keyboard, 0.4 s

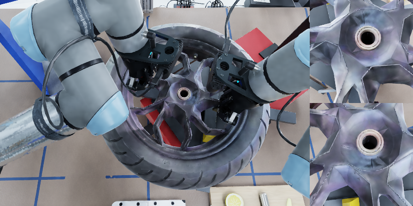R 176 507 170, -19 98 6, 33 1 94, 14. L -10 505 238, 19 98 -9, -43 0 -90, 14. Camera 794, 1 94 33, 100 -1 0

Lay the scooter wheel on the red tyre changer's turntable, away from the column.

R> d16 f5 s5 e1 x14 L> d17 f5 s2 e1 x14
